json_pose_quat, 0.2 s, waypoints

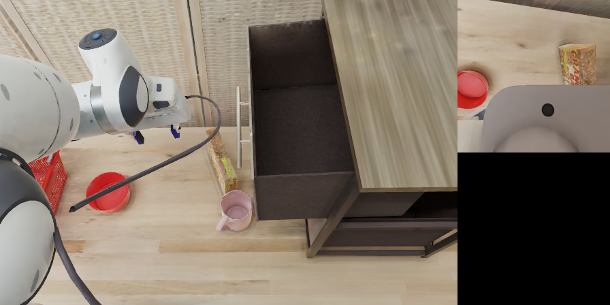R 455 -38 207, -2 -14 -99, 11 -98 14, 80. Camera -1 -251 889, 51 5 -86, 2 -100 -4
{"arm": {"position": [0.455, -0.038, 0.207], "rotation": [0.069, 0.996, 0.054, -0.012], "gripper": 0.080}}

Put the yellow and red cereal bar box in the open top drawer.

{"arm": {"position": [0.459, -0.075, 0.188], "rotation": [0.100, 0.989, 0.111, -0.014]}}
